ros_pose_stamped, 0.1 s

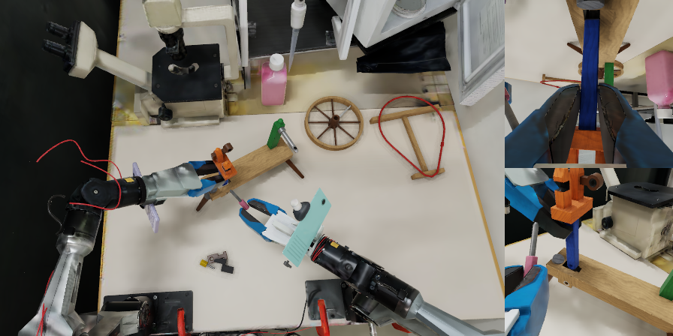R 218 -14 187, 61 76 -25, 78 -63 -1, 12. L 309 45 193, 29 -71 -64, 91 42 -5, 16. Camera 46 -24 984, 32 -1 -95, -7 -100 -1
right_pose: {position: {x: 0.2184, y: -0.0142, z: 0.1870}, orientation: {x: -0.713, y: -0.338, z: -0.553, w: 0.268}}
right_gripper: {position: 0.0119}
left_pose: {position: {x: 0.3095, y: 0.0449, z: 0.1929}, orientation: {x: 0.481, y: 0.767, z: -0.247, w: 0.345}}
left_gripper: {position: 0.0156}

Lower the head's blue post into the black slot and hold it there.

right_pose: {position: {x: 0.2184, y: -0.0143, z: 0.1871}, orientation: {x: -0.713, y: -0.337, z: -0.553, w: 0.268}}
right_gripper: {position: 0.0000}
left_pose: {position: {x: 0.3094, y: 0.0452, z: 0.1895}, orientation: {x: 0.480, y: 0.768, z: -0.249, w: 0.345}}
left_gripper: {position: 0.0000}
